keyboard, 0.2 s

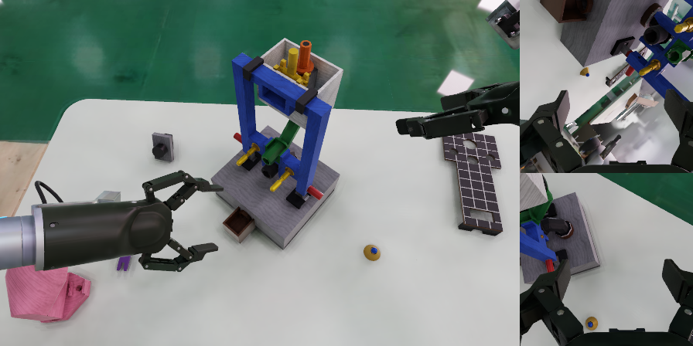R 225 376 303, -42 76 49, 84 12 53, 92. L -79 476 185, 77 55 32, 14 -63 76, 93. Camera 651, -3 87 49, 100 3 0

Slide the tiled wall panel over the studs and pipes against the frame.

R> d18 f17 s3 k1 e3 L> a3 f2 s6 k5 j2
